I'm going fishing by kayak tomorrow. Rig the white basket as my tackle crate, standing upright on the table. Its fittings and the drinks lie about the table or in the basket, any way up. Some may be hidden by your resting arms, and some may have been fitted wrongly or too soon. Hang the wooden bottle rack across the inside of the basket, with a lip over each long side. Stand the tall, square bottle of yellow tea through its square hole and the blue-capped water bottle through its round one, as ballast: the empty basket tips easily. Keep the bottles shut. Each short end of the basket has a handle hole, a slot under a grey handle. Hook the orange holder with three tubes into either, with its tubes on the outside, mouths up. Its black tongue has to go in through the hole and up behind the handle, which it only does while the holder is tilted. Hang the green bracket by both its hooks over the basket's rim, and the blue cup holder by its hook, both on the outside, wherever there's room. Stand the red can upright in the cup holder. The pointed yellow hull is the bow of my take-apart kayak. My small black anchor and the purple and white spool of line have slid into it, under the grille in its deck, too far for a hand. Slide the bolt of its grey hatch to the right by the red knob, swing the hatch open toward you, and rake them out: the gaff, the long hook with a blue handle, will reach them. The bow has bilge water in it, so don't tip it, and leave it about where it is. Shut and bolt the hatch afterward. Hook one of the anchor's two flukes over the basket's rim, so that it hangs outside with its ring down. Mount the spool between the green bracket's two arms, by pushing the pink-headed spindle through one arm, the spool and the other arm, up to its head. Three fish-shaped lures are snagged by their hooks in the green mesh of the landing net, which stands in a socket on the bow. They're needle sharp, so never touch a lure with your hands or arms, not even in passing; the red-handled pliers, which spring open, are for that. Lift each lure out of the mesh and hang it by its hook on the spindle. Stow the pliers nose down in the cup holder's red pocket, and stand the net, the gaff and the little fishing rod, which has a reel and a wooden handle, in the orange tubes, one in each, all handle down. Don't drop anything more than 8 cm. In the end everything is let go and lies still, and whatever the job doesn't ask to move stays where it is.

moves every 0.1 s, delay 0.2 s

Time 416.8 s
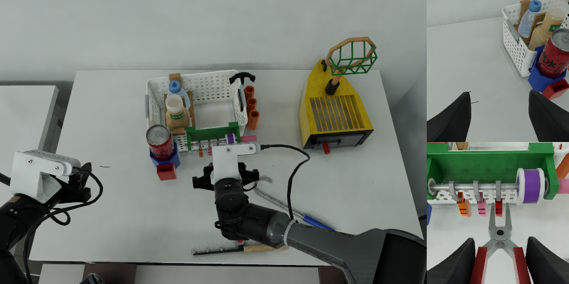C564 R502683322493571570600500509042 L429650310520558579597499475049

R502490487
R503485484
R504480481
R505474477
R504469474
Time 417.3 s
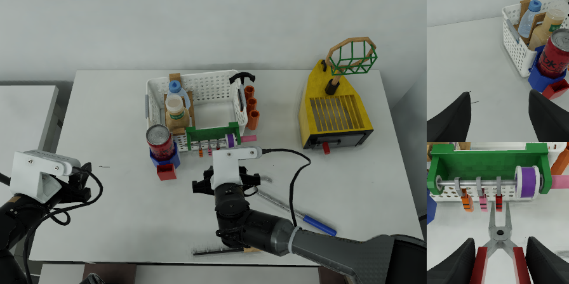C564 R502679318493570571600501509042 L429650310520558579597499475049

R501466473500499502500
R498464473501498503500
R491466476503497507500
R486467478505496509500
R479476479502496513500
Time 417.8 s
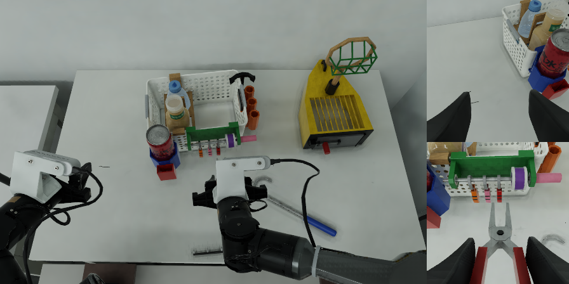C564 R503667307492570571600503509042 L429650310520558579597499475049

R476482480499496515500
R470487477495495517500
R464490473492494518500
R468493477492494515500
R465496476491493514500
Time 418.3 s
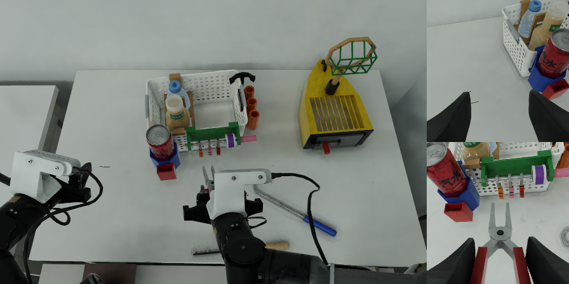C564 R495659297478569569597520511042 L429650310520558579597499475049

R461497474490492514500
R460498475490492513500
R455503477491492510500
R451507480493491508500
R447509481493490508500
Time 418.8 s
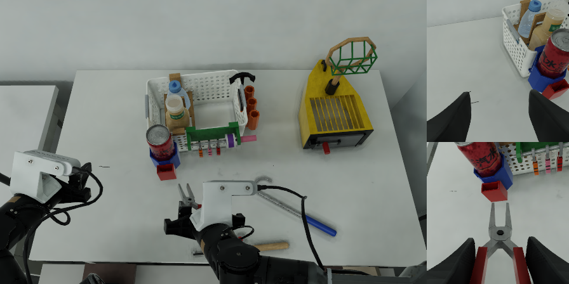C564 R485659290466572560593535512042 L429650310520558579597499475049

R460505485495491507500
R462509492499491503500
R461514498503490499500
R456519501505489497500
R466511500504490499500
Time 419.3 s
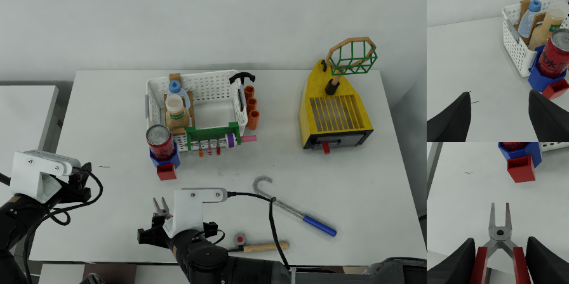C564 R471666287462575553592536515042 L429650310520558579597499475049

R470512505506491498500
R471514510508490496500
R472514512509490495500
R475518516510490493500
R479516518510491493500
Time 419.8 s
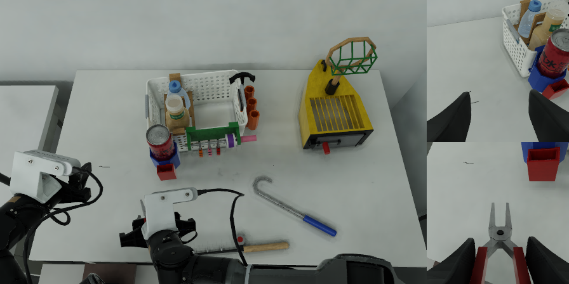C564 R461678290467576556594522526042 L429650310520558579597499475049

R482512518510492494500
R485508517509493495500
R488504514507494496500
R490500513506495497500
R492498511505496498500
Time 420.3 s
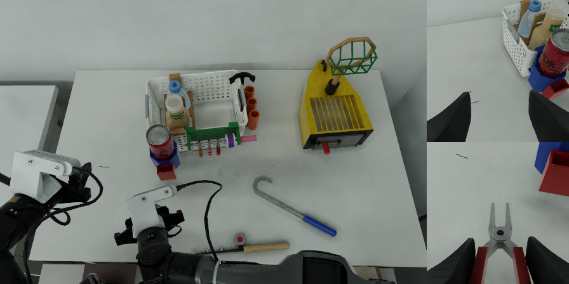C564 R457689296473574561593505535042 L429650310520558579597499475049

R493494509504497500500
R494493507503497501500
R495493505503498502500
R495493505502498503500
R495494504502498503500
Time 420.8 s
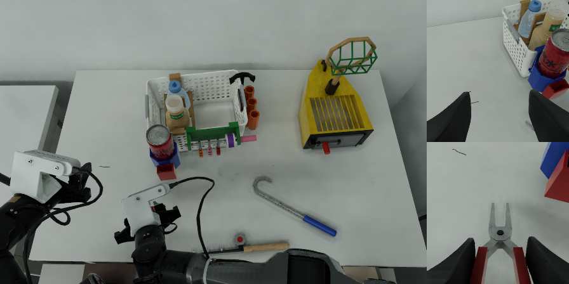C564 R455693298475574563592499538042 L429650310520558579597499475049

R495495503501498503500
R496493503501499503500
R496492502501499503500
R496490502501499504500
R495488502500498504500
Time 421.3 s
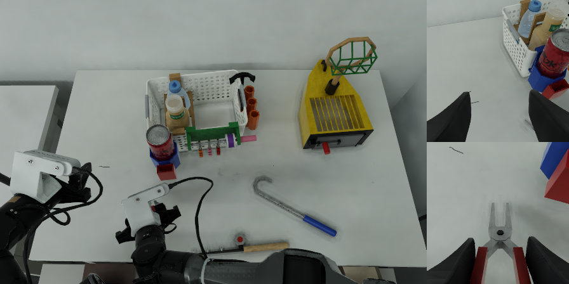C564 R456695299476573564592497538042 L429650310520558579597499475049

R495488502500498504500
R496488502500498504500
R497489501500498504500
R497491500500499503500
R498494500
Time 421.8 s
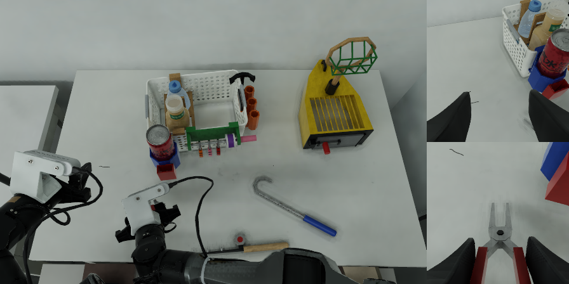C564 R455694299474572564592499539042 L429650310520558579597499475049

R499497500
R499498500
hold
hold
hold
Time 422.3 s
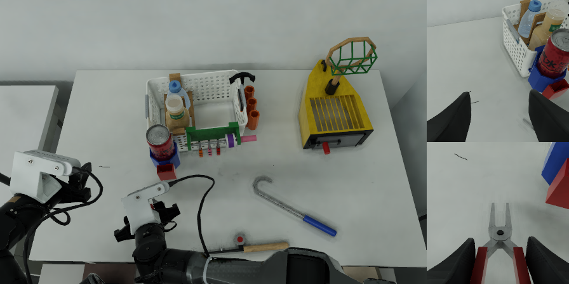C564 R455692299473572564592500539042 L429650310520558579597499475049

R499506500
R499513500
R499519500
R500525500
R502526498
R504524496
R505522494
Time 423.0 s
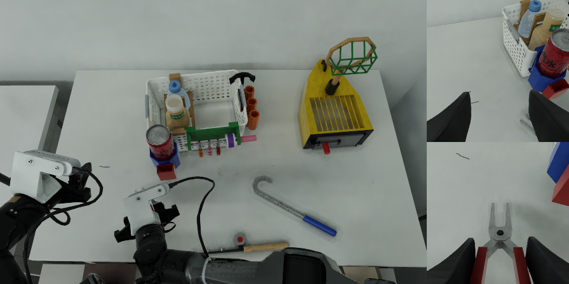C564 R454697299471571564592501539042 L429650310520558579597499475049

R505521492
R505521490
R505522489
R505522490
R505523491
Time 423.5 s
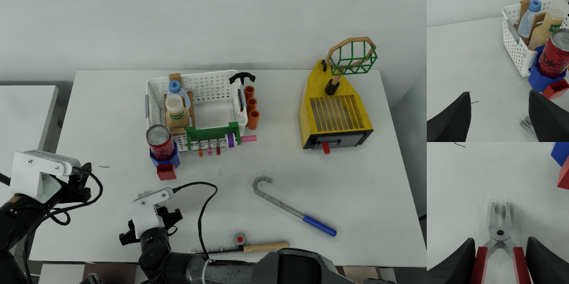C564 R455701299471571564592502539042 L429650310520558579597499475049

R505520492499500497500
R505520494500500497500
R505520494500501497500
R505519494499501497500
R506520494499501496500
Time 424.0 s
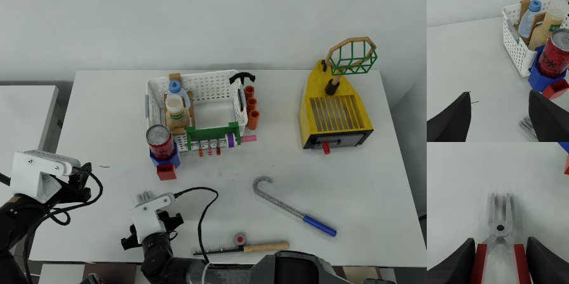C564 R455705297470570564592503540042 L429650310520558579597499475049

R507520495499501496500
R507520495499501497500
R507517495500501497523
R507515496500501497523
R507512497500502496512
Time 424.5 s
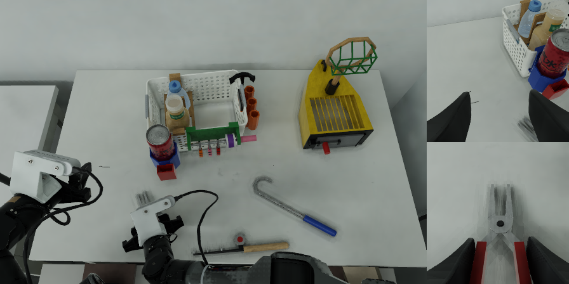C564 R455708296469571564591503540048 L429650310520558579597499475049

R507511497500502497500
R507510497500502497500
R507510498500502497500
R506509499500501497500
R506506500500502497500
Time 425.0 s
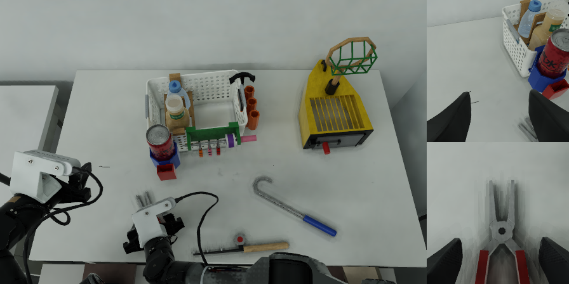C564 R455709295469571564591503541065 L429650310520558579597499475049

R505503501
R503501501
hold
hold
hold
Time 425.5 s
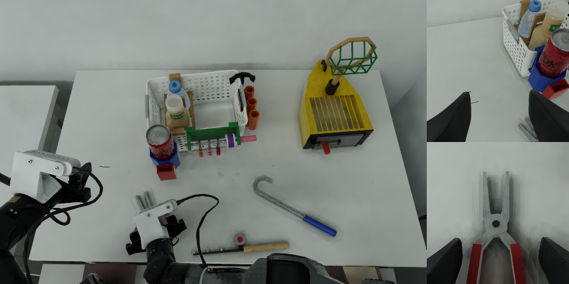C564 R456711295472572564592501539065 L429650310520558579597499475049

hold
R499498500
R499498500
hold
hold
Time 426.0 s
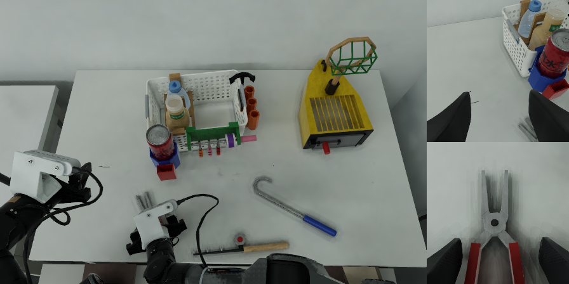C564 R456711295473572564592500539065 L429650310520558579597499475049

R499499498497499499500
R500499496494499498500
R500499494492499497500
R500497494491499497500
R501496495491499497500
R501495496491499497500
R500496497492500498500
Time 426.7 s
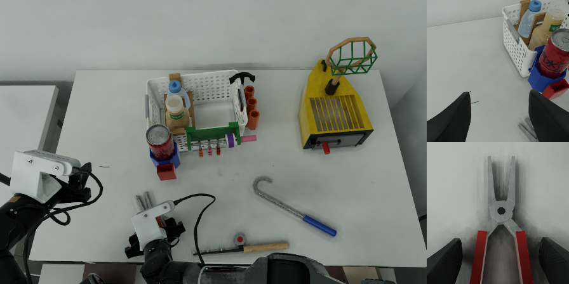C564 R457712292476579556591499541065 L429650310520558579597499475049

R499498498493500499500
R499500498494500500500
R498501498494499500500
R498501499496499501500
R497500501
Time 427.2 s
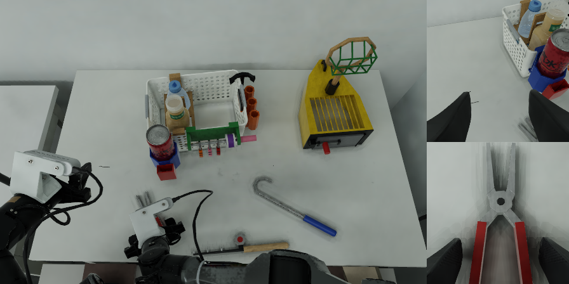C564 R457712290479584550591498541065 L429650310520558579597499475049

R497500501
R497500502
R497500502
R497500501
R497499500
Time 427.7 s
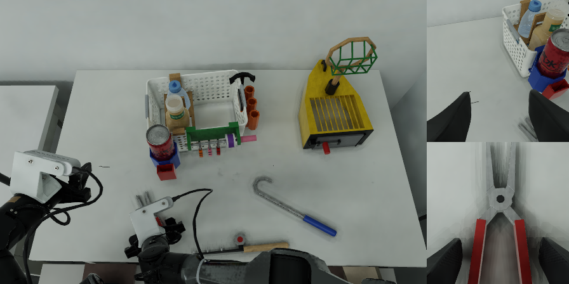C564 R458712290480585548591498541065 L429650310520558579597499475049

R497499499
R498500499
hold
hold
hold
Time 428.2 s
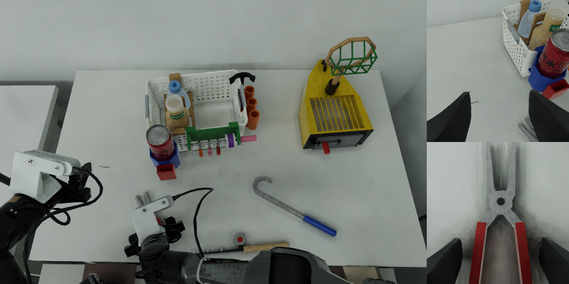C564 R457712291479585548591500541065 L429650310520558579597499475049

hold
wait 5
R500500500
R500501500500500500460
R500501500500500500460
R500500500500500500468
